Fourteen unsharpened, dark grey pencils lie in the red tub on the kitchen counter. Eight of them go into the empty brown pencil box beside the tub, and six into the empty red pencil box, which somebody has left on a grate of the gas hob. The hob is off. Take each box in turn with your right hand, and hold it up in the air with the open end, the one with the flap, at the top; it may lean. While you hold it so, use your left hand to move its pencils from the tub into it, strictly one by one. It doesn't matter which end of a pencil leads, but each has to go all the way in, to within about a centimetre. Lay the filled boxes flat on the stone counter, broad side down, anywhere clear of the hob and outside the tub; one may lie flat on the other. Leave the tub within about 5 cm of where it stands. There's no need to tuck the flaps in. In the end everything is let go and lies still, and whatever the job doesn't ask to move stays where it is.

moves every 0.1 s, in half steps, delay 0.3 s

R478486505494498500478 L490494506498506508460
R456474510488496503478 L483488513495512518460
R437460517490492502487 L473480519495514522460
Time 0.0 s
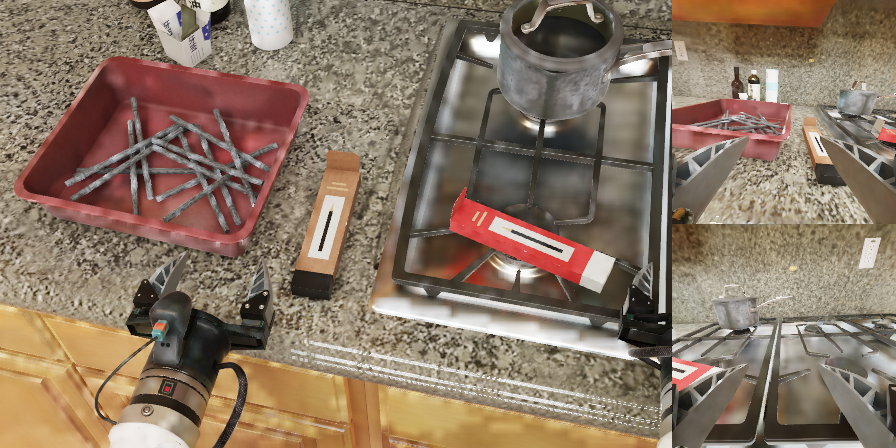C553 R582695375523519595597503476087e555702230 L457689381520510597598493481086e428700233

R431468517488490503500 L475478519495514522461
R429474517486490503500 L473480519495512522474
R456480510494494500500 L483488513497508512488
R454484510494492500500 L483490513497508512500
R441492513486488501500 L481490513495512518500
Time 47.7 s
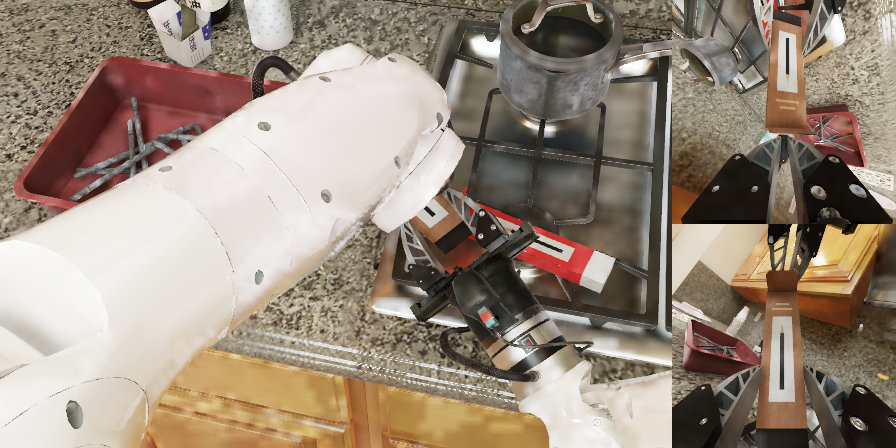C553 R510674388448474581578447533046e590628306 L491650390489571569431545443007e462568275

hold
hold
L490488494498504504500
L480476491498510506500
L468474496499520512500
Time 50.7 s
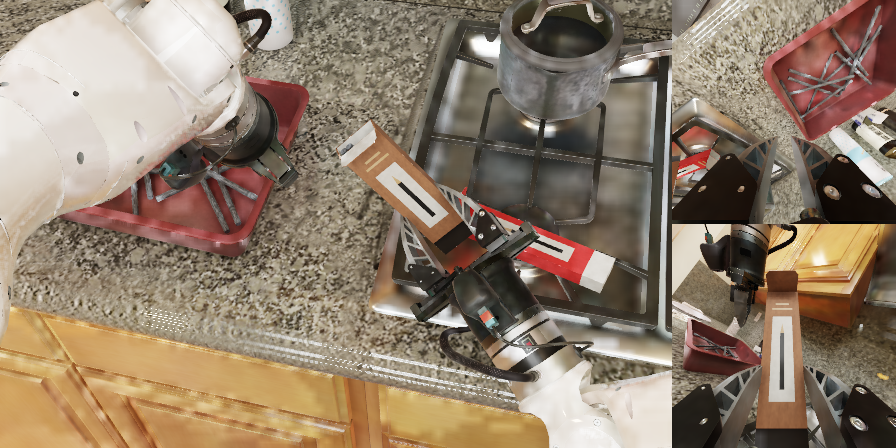C553 R510674388448474581578447533046e590628306 L469672403508587548434469568017e441579298

L483526521497532520500
L487524521497534520500
L485526517495534522500
L483526519495532520500
L483526521495532520500
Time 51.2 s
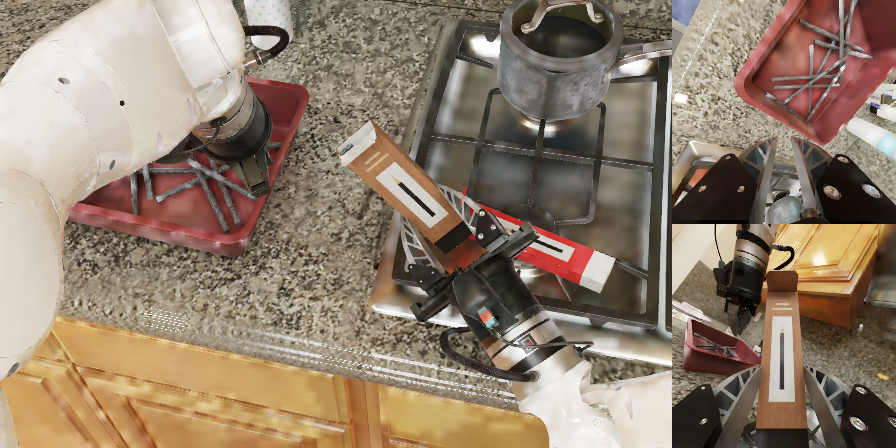C553 R510674388448474581578447533046e590628306 L465679407506591541465463586017e444585305

L481526521497532522500
L483526519497532522500
L485526517495532520500
L485526519495534520500
L483526519497534522500
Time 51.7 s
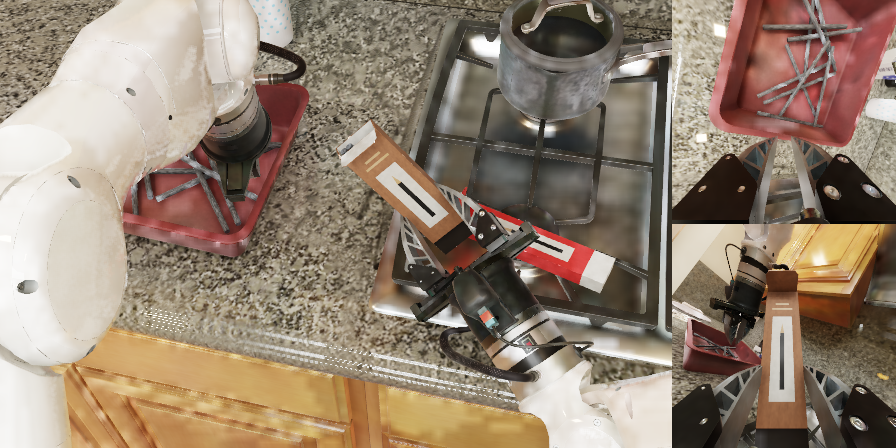C553 R510674388448474581578447533046e590628306 L462686410500593536500464593017e449592312

L485528517497532522500
L487528515495532520500
L489516511499518512500
L490512510500512508500
L492512510498514510500
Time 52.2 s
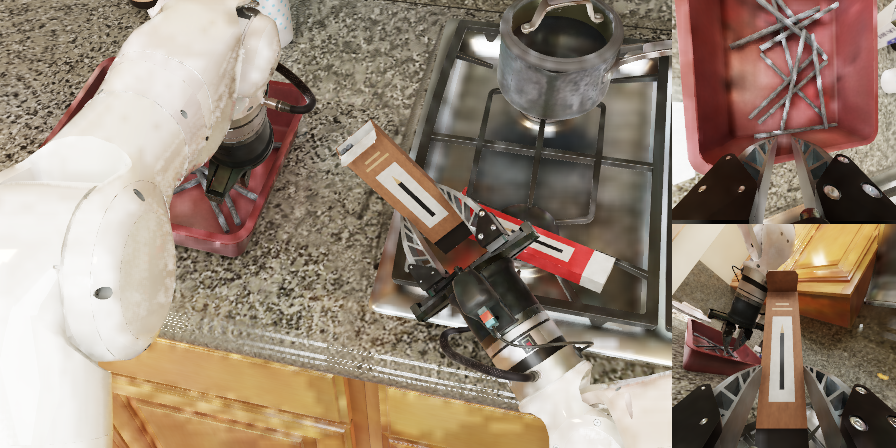C553 R510674388448474581578447533046e590628306 L460694414493594532535472589017e454600317

L492516510498514510500
L492512510500512508500
L492510508500508504500
L494510508
L494510508502502504500
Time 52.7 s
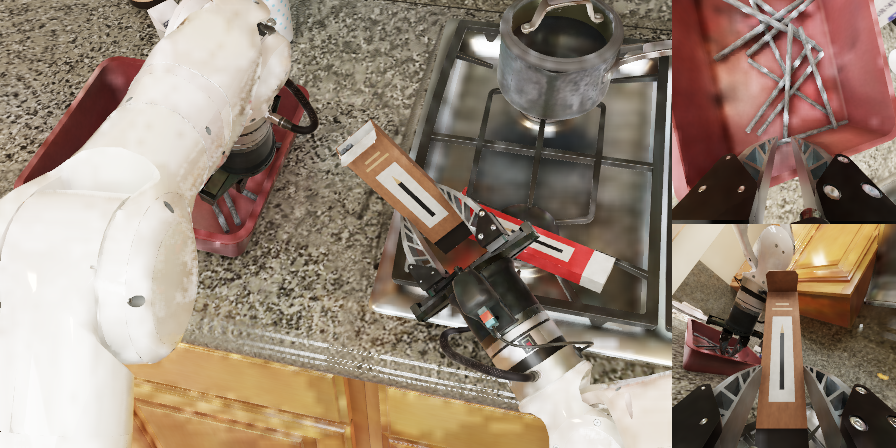C553 R510674388448474581578447533046e590628306 L458699415489594531549478584017e456605319

L492508506
L496504504
L494500502
L496498504
L496496504
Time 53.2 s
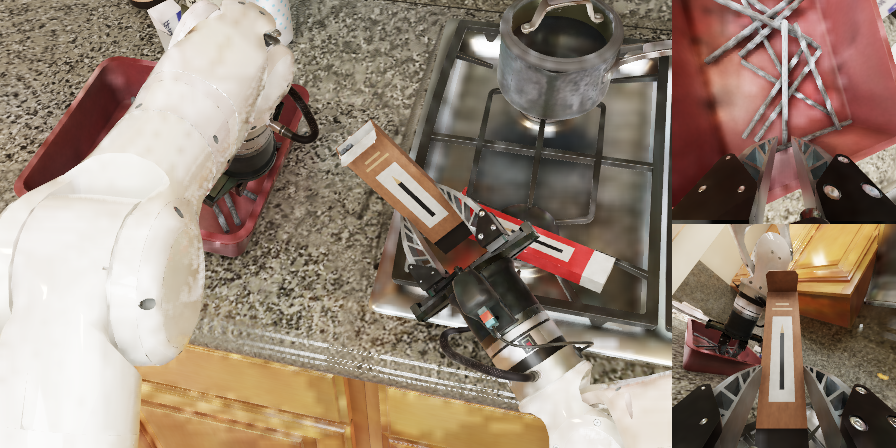C553 R510674388448474581578447533046e590628306 L458701416489594532552479583017e457607320

L496496504
L496496502
L498498502
hold
hold
hold
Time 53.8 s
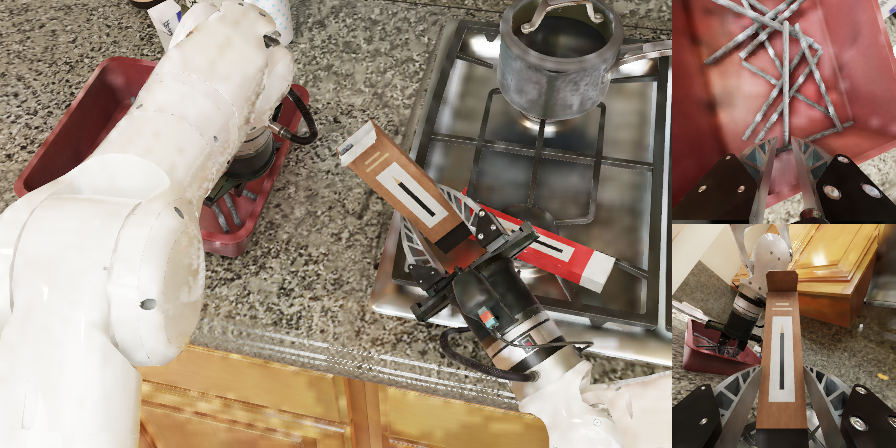C553 R510674388448474581578447533046e590628306 L457701416488594532552479583017e457608320

L498512504498502500500
L496522508
L496518506
L494514506
L494514506
L494520502
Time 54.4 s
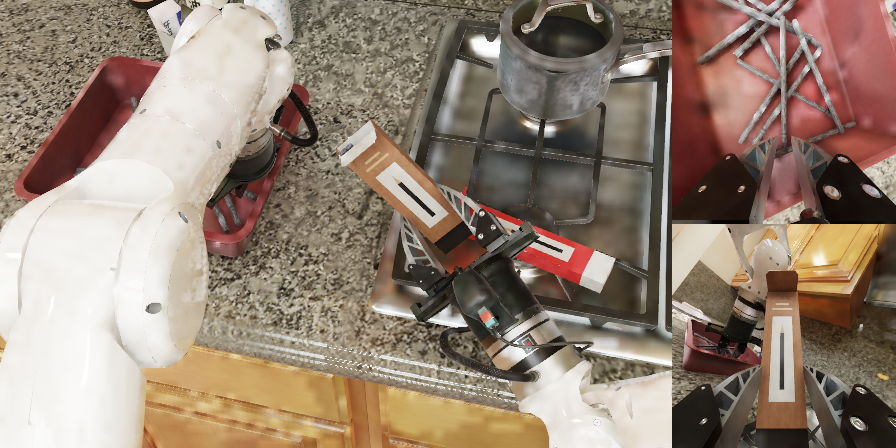C553 R510674388448474581578447533046e590628306 L457704417488594531553479582017e457611321

L496516504
L496512504
L496512504
L496514504
L496510504
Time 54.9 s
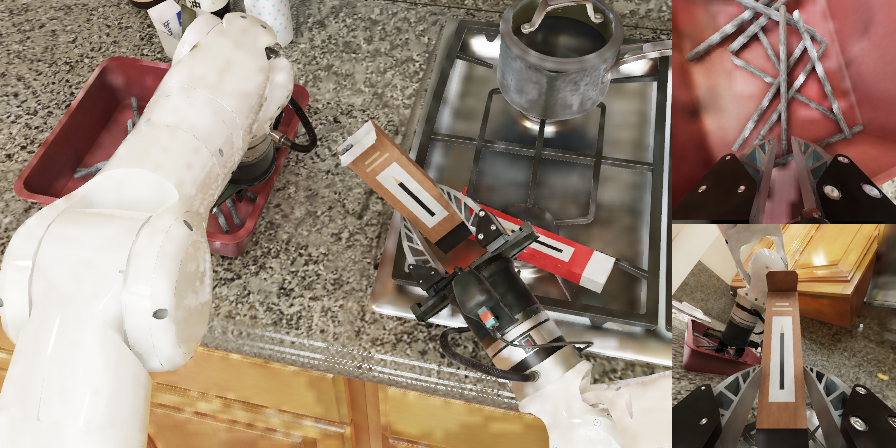C553 R510674388448474581578447533046e590628306 L457707419488594531553479582017e456614322

L496504502498498498492
L496500500498498500492
L500500500500500498489
L502502498500500498491
L502502498500500500494
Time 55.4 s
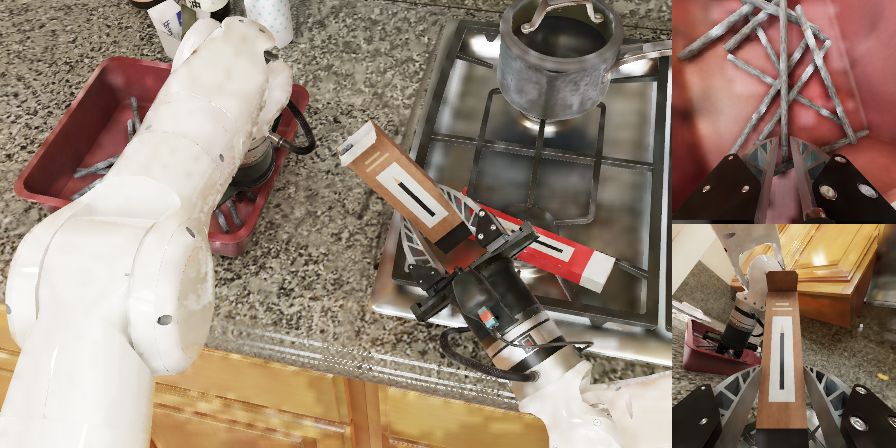C553 R510674388448474581578447533046e590628306 L456709420488594531553480583014e456617323

L502502498500500500495
L502500498500500500495
hold
hold
hold
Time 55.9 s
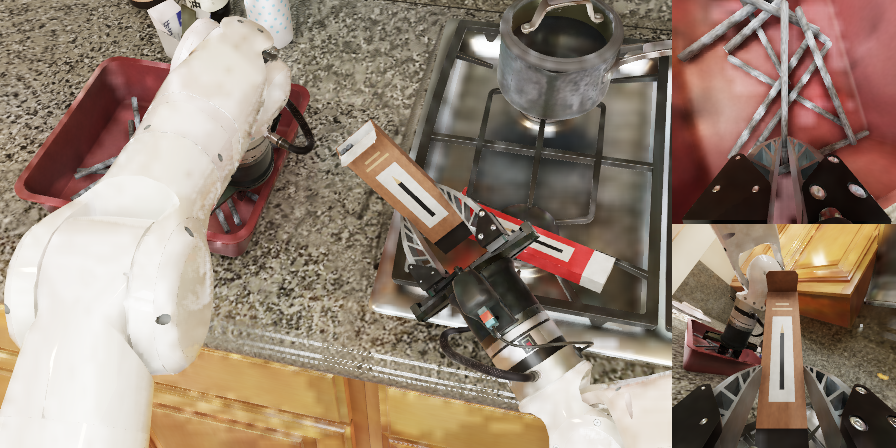C553 R510674388448474581578447533046e590628306 L456709420488594531552479583006e456617323

hold
L502484500
L502468500
L502446500502494492494
L502436500501490486494
L496434500503482478494
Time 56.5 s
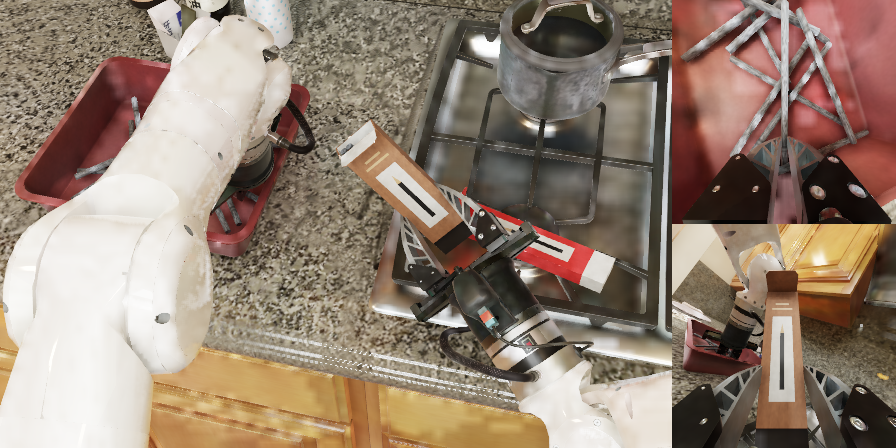C553 R510674388448474581578447533046e590628306 L456708419488594531552480583006e455616323

L500440500503478472494
L500444498502474468494
L502448496502474468494
L502448496504474468494
L504448496504476468494
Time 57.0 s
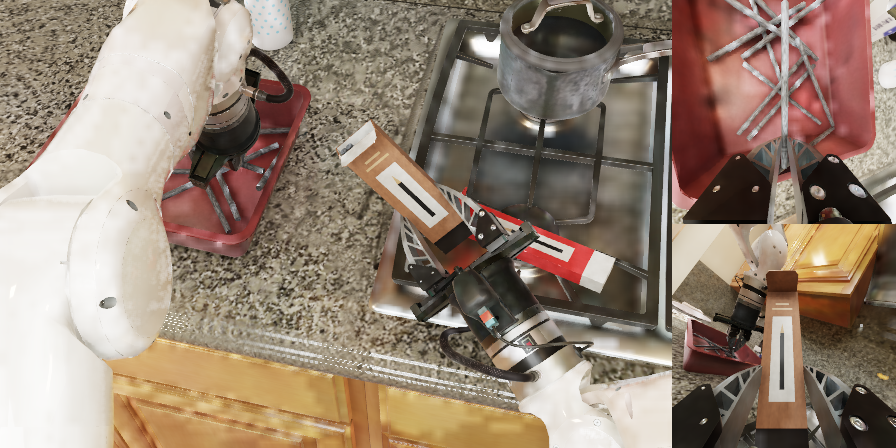C553 R510674388448474581578447533046e590628306 L457693419501595532536470588006e450607320

L502448494502476468494
L502448494502474468494
L504448494502474468494
L506450492502476468494
L504450492504476468494
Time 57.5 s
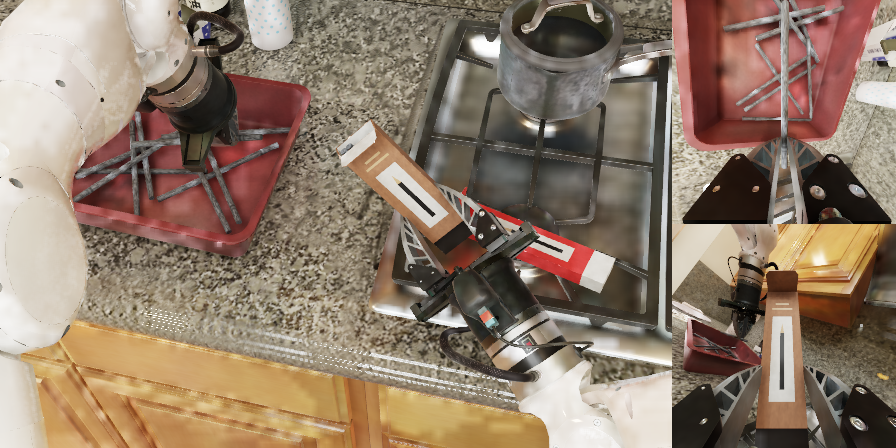C553 R510674388448474581578447533046e590628306 L458681418520591537505462592006e439598315

L504450490504474468494
L505450488502476468494
L505450488502476468494
L504450490502474468494
L505450486502476468494
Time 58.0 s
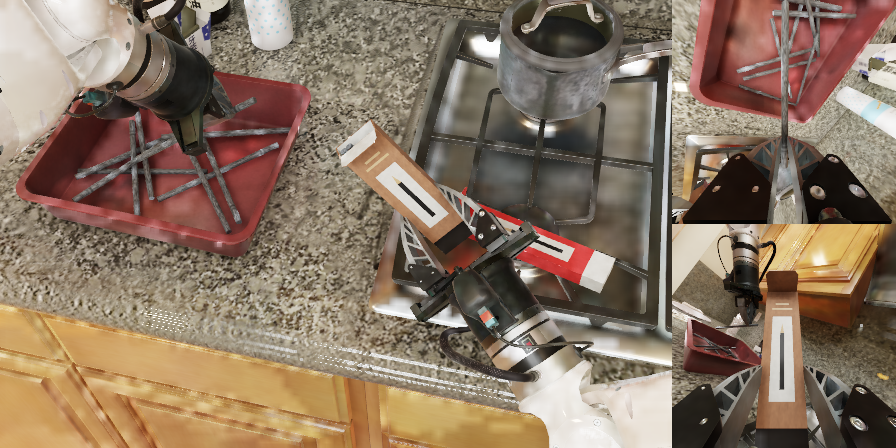C553 R510674388448474581578447533046e590628306 L459668416536581546473462588006e428591307

L507450486502476468494e444494457
L505452486502476468494e444498455
L511450483502476468494
L509452484502476468494
L509452482502476468494
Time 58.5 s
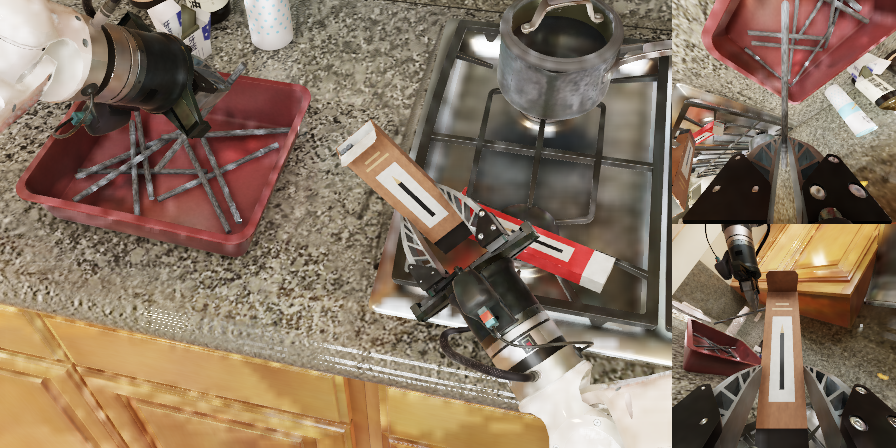C553 R510674388448474581578447533046e590628306 L460656414545570556447470579006e417587297

L507454482502476468494
L511452479504478468494
L511454479502478468494
L513454477502476468494
L511454479504476468494
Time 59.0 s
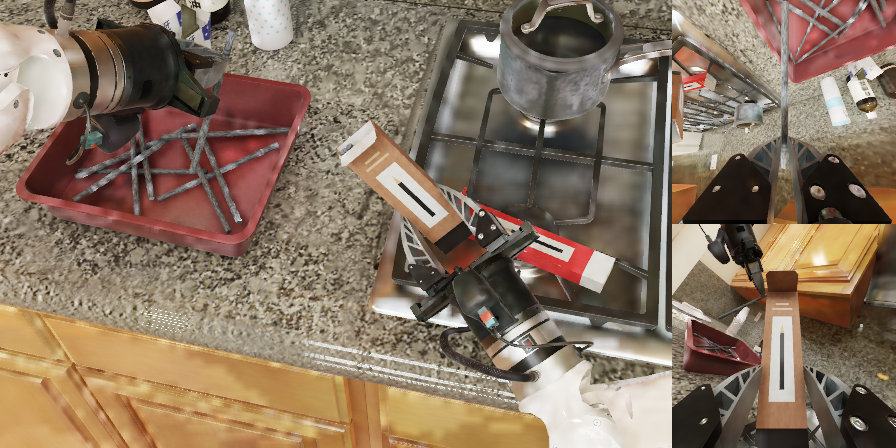C553 R510674388448474581578447533046e590628306 L462644411549554569424488564006e406587286

L513456475504478468494
L513456475502478468494
L517454475502476468494
L515456475502476468494
L519460471503478470494e477522485
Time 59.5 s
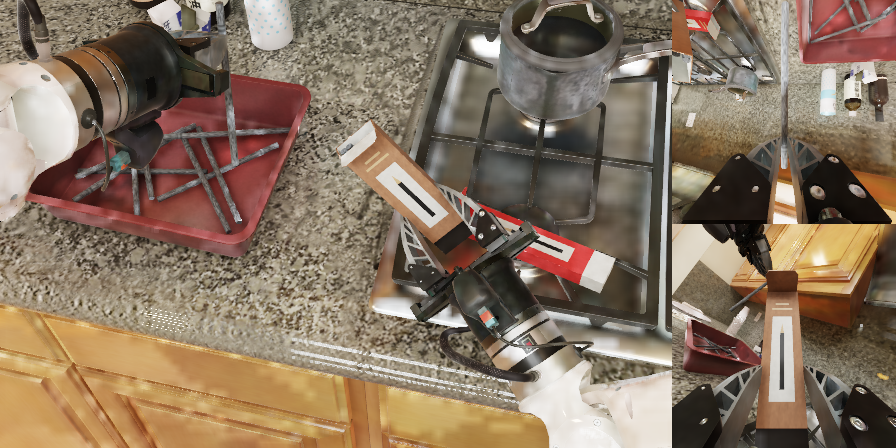C553 R510674388448474581578447533046e590628306 L464632406545538581411510545006e397590276

L517460471505476470494e482520491
L525462469504478468494
L527470469502478468494
L525480473503482474494
L525494479501488482494
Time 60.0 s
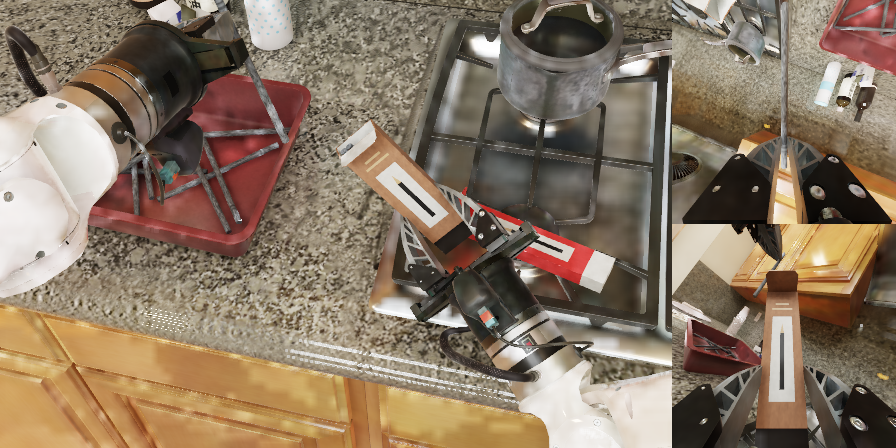C553 R510674388448474581578447533046e590628306 L466621401534524591410535524006e392594272

L517502485499490486494
L513500487502492490494
L510500492502496494494
L508506496500496496494
L508508498500496496494
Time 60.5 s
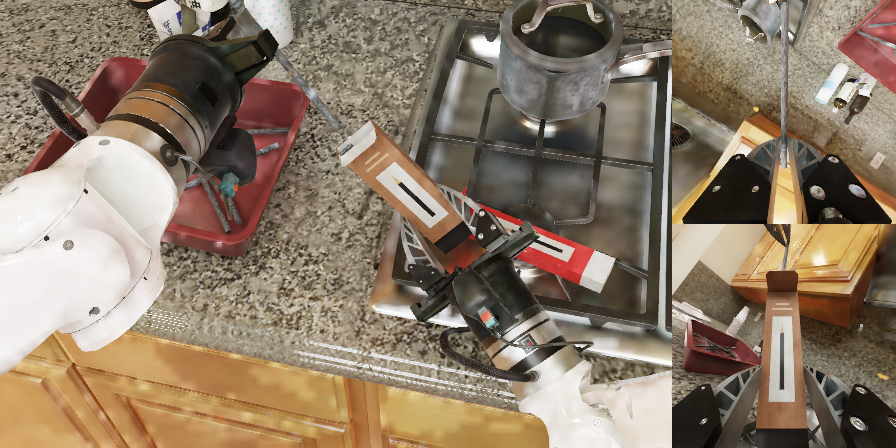C553 R510674388448474581578447533046e590628306 L472616395523516596417554511006e394592273

L512510495500496496494
L508508496
L504504498
hold
hold
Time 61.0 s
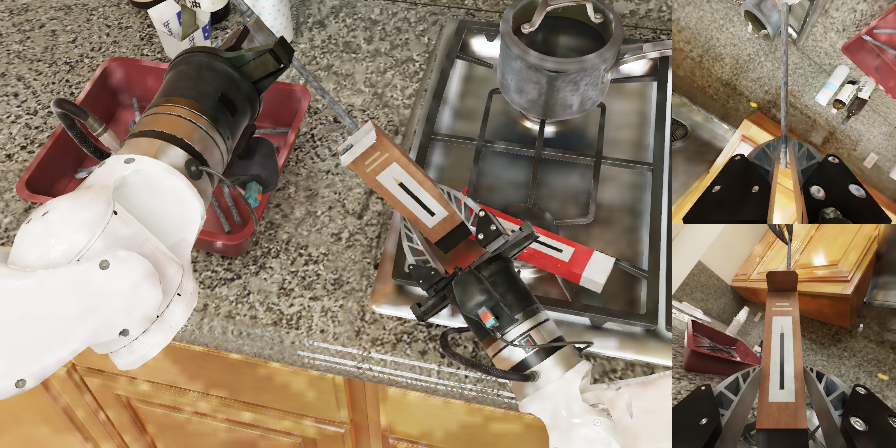C553 R510674388448474581578447533046e590628306 L474617393521514597419557509006e397590276

hold
L500506502500500498494
L504510502
L508514502
L510512500500500498494
L510512500
L508508500
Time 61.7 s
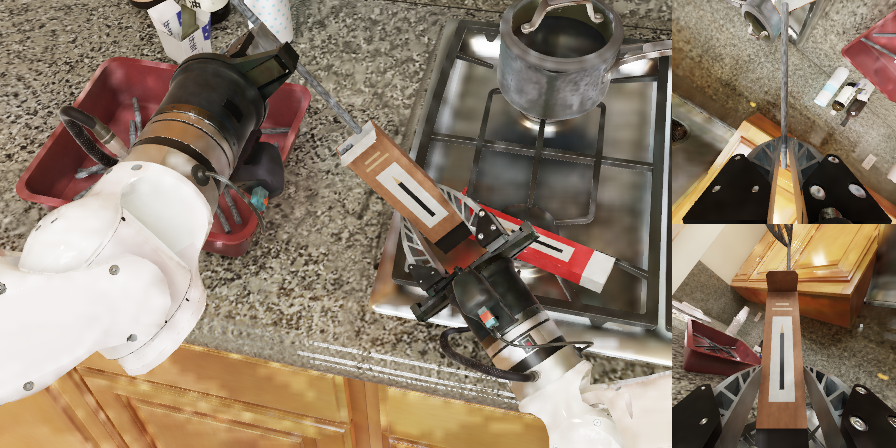C553 R510674388448474581578447533046e590628306 L475619393520514597419558508006e397590277

L508510498
L512512497
L512512497
R498496500 L510512496
R496496500 L508510496
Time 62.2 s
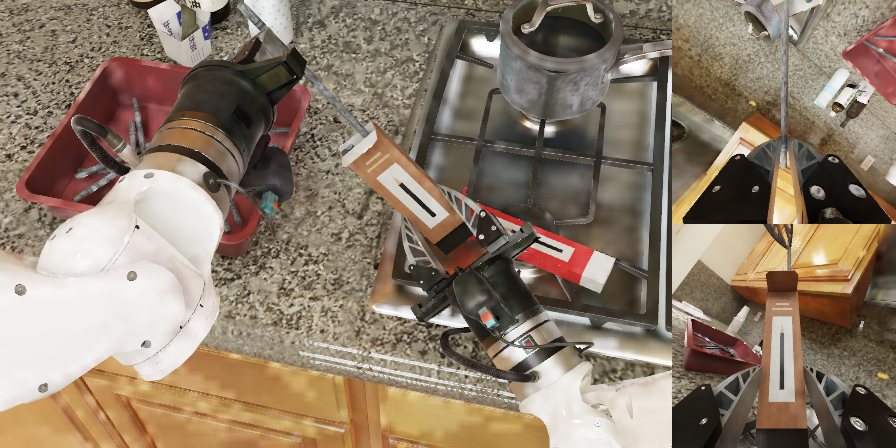C553 R511674388448474581578447533046e590628306 L476621394520513597420559508006e398589279

R496496500 L508510496
R496496500 L508510496
R496496500 L508510496
R496496500 L508510496
R496496498 L508510496
R498496498 L508510496
R498498500 L508510496
L508512496
L508512496
L508512496
L508512496
L498500496
L488486499
L482480501
R508506502 L478474501
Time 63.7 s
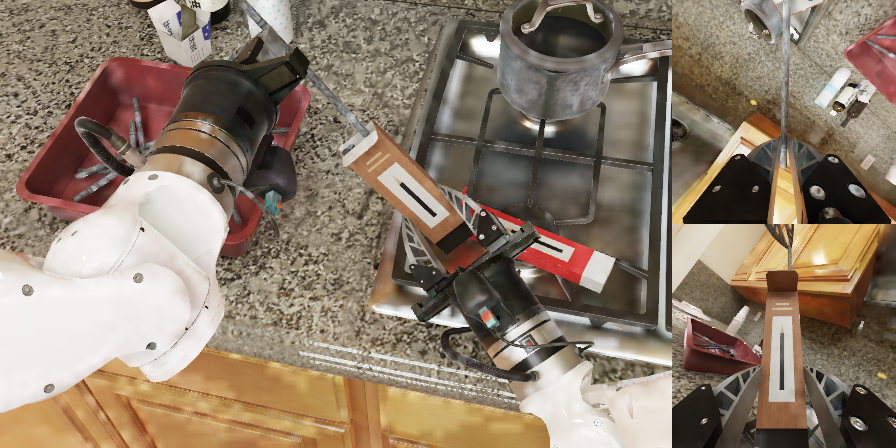C553 R511674388448474581578447533045e590628306 L476620394520513597420559508006e399589279

R510510502 L486486503
R508510500 L496500502
R506506500 L504510502
R504504500 L504506500
R502504500
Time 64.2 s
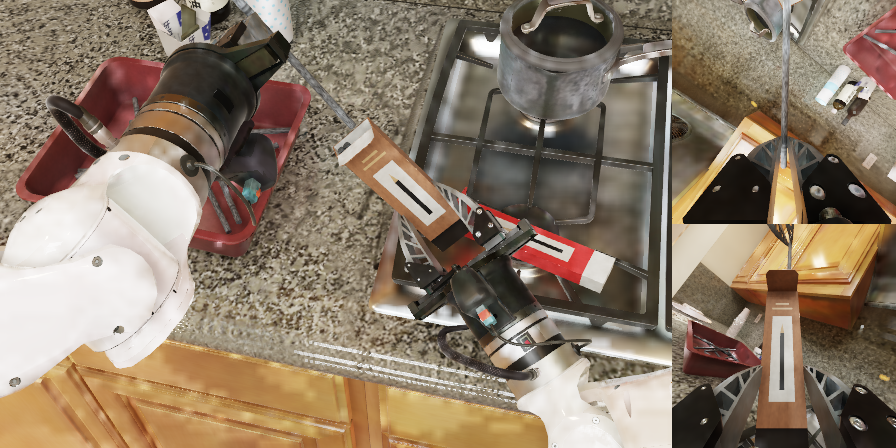C553 R510673388447473581578447533045e590628306 L474617393521514597420559509006e396591275

hold
hold
hold
hold
L502502496506494500494
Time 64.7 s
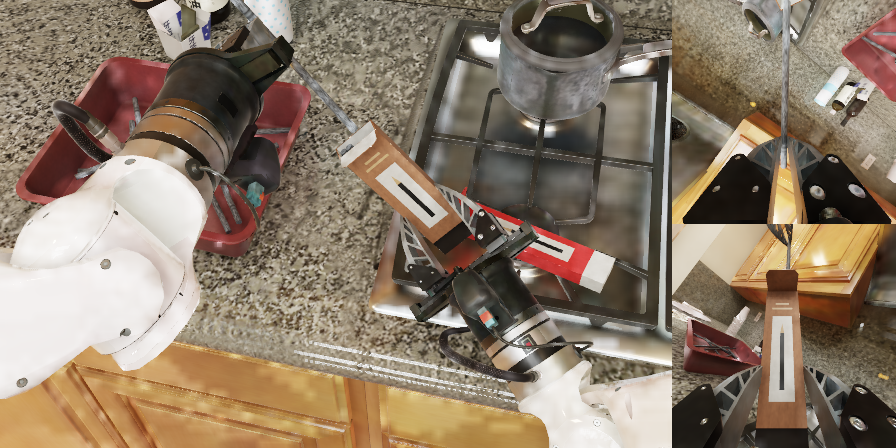C553 R510674388448474581578447533045e590628306 L474618394520514597420559508006e397590276

L504504492512490499494
L511518489508494500494
L510520494504496500494
L508516496
L508512496502498500494
L506512498
L508516500
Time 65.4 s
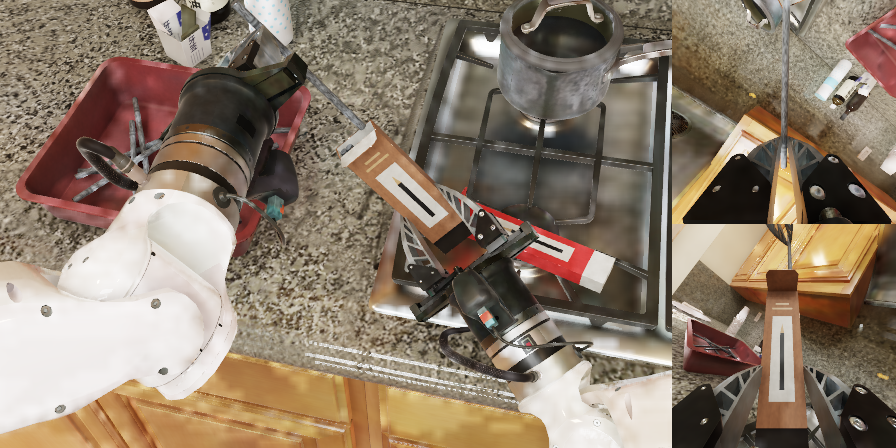C553 R510674388448474581578447533045e590628306 L475619392515507599420559508006e401588280

L508512500
L506506500e496510510
Le492510506
hold
hold
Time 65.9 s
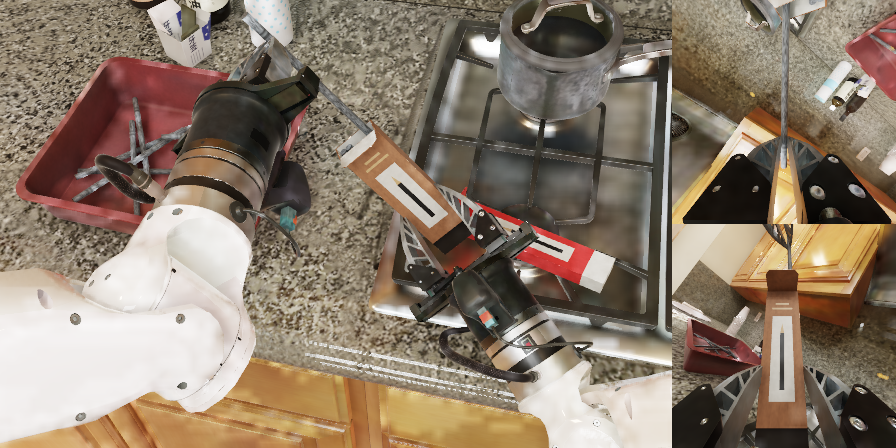C553 R510674388448474581578447533045e590628306 L477622392514506599420559508006e403587282

hold
L508520498
L518538495
L532558490
L535562488
L528550491
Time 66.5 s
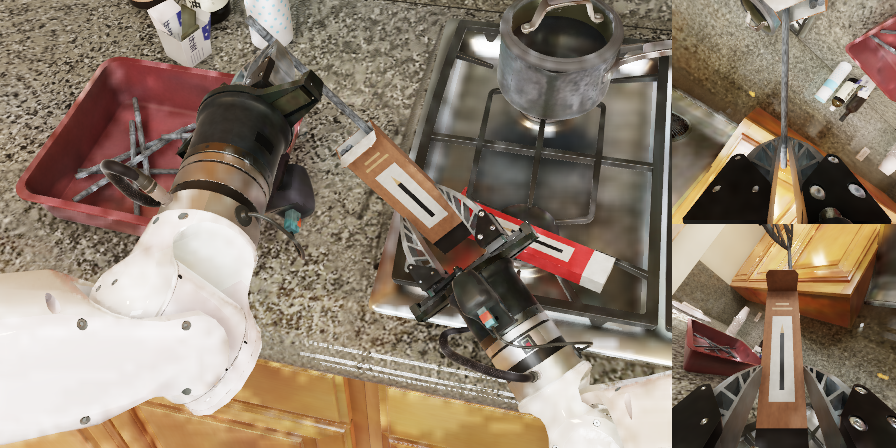C553 R510674388448474581578447533045e590628306 L478624392514506599420560508006e403589285

L524546493
L520540495
L518542495
L516530495
L510520498
